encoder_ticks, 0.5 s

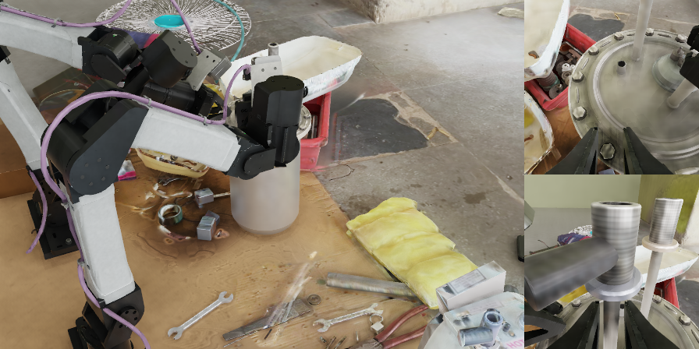R joints 11 87 53 28 -65 -9, 356 30 298, 25 97 -5, 97 -25 5, 17. L joints -40 66 56 -36 -41 -33, 305 78 259, 83 16 -53, 18 -98 -1, 18. Camera -86 -905 859, 35 74 -58, 90 -44 0
2168,3044,2654,2364,1312,1948,17,1597,2797,2691,1643,1584,1677,18

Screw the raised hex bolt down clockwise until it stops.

2168,3044,2654,2364,1312,1948,0,1593,2793,2671,1644,1579,1669,17
